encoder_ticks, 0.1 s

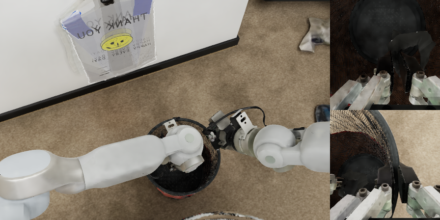R joints -8 19 -68 116 82 -10 25, 384 -205 242, 50 29 -81, 38 -92 -10, 7. L joints -2 -84 74 -83 -145 -5 -70, 325 -108 158, 5 -4 -100, 12 -99 4, 12. Camera 105 15 1215, 37 -12 -92, -30 -95 0
1952,2259,1273,3373,2982,1939,2334,7,2030,1090,2889,1103,395,1986,1246,12

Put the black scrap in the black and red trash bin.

1952,2259,1273,3373,2982,1939,2334,0,2074,1073,2896,1172,422,2010,1282,0
